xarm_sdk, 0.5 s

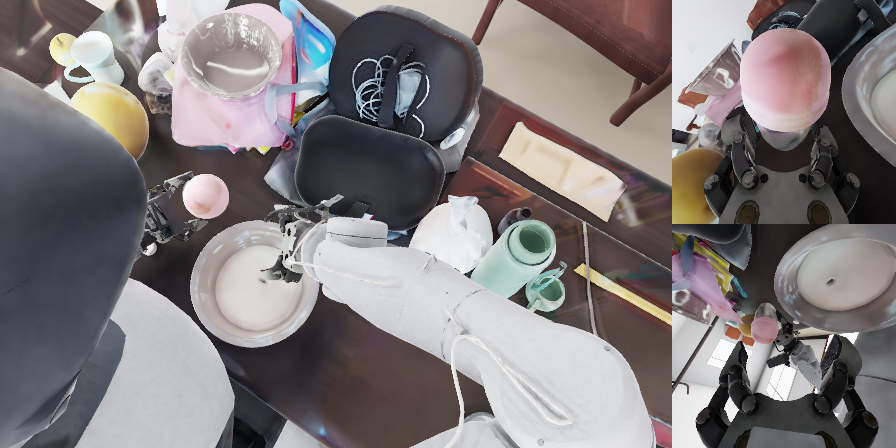R 305 15 177, 2 60 -80, -82 -44 -36, 105. L 316 204 94, 94 -28 -20, -34 -77 -54, 77. Camera 151 -205 1007, 27 17 -95, 55 -84 0
right.set_servo_cartesian([305.3, 14.8, 176.9, -156.0, 29.2, -49.5])
right.set_gripper_position(741)
left.set_servo_cartesian([316.3, 204.1, 93.7, -110.1, -55.2, -90.0])
left.set_gripper_position(546)

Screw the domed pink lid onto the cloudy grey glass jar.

right.set_servo_cartesian([304.6, -52.5, 169.7, -159.1, 25.7, -40.9])
right.set_gripper_position(750)
left.set_servo_cartesian([313.4, 217.7, 88.1, -113.5, -61.8, -86.2])
left.set_gripper_position(269)
